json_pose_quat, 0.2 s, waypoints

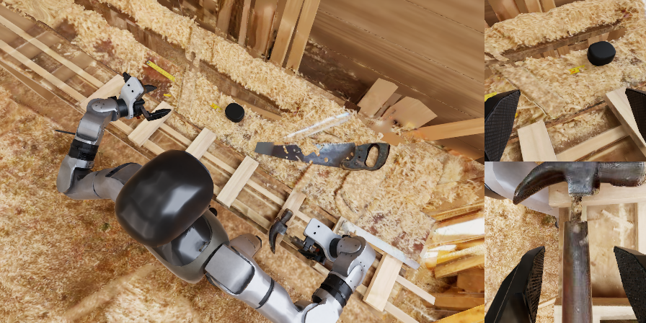R 166 -252 95, -21 49 -84, 98 7 -20, 53. L 213 314 182, 83 -25 -50, -29 -96 0, 81. Camera 41 -133 952, 22 18 -96, 63 -77 0
{"right": {"position": [0.166, -0.252, 0.095], "rotation": [0.258, -0.672, -0.686, -0.107], "gripper": 0.053}, "left": {"position": [0.213, 0.314, 0.182], "rotation": [0.074, 0.856, -0.127, 0.496], "gripper": 0.081}}

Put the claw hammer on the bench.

{"right": {"position": [0.165, -0.252, 0.086], "rotation": [0.257, -0.672, -0.686, -0.108], "gripper": 0.052}, "left": {"rotation": [0.074, 0.856, -0.126, 0.496], "gripper": 0.082}}
